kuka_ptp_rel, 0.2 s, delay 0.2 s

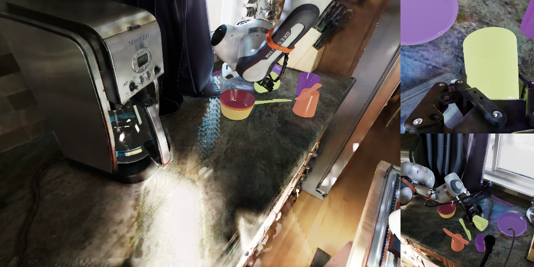R joints 6 35 -17 -104 -46 121 -54, 576 -259 23, -22 -71 -67, -96 26 3, 66. Camera 230 534 422, 51 -59 -63, -74 -67 2

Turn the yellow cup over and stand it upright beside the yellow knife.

PTP_REL {A1 -0.19, A2 -0.30, A3 0.20, A4 -0.24, A5 -0.10, A6 0.11, A7 -0.40}
GRIP(26.3)
